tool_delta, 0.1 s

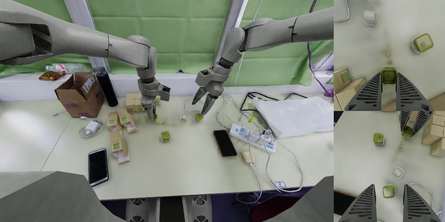R 168 502 477, -27 96 -9, -37 -2 93, 76. L -71 561 467, 1 100 1, -18 1 -98, 39. Base. Head 0 48. Camera 619, 1 74 67, 100 -1 0

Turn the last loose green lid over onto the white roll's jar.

R506501494499507503502 L503500479502503502495 B500500500 E500499
